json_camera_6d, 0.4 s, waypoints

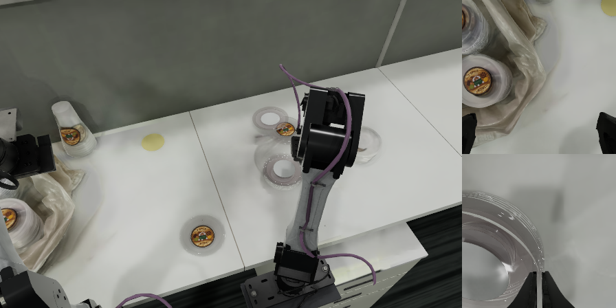R 210 35 1009, -3 63 78, 100 7 -2, 3. L -392 26 671, -14 21 97, 95 -24 19, 90. Camera 855, 0 -63 -78
{"right": {"position": [0.210, 0.035, 1.009], "rotation": [0.062, -0.774, 0.630, 0.998, 0.067, -0.016], "gripper": 0.003}, "left": {"position": [-0.392, 0.026, 0.671], "rotation": [-0.268, -0.949, 0.168, 0.953, -0.236, 0.191], "gripper": 0.090}}

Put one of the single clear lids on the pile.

{"right": {"position": [0.212, 0.032, 1.017], "rotation": [0.067, -0.775, 0.629, 0.997, 0.068, -0.022], "gripper": 0.000}, "left": {"position": [-0.392, 0.026, 0.671], "rotation": [-0.268, -0.949, 0.168, 0.953, -0.236, 0.191], "gripper": 0.090}}
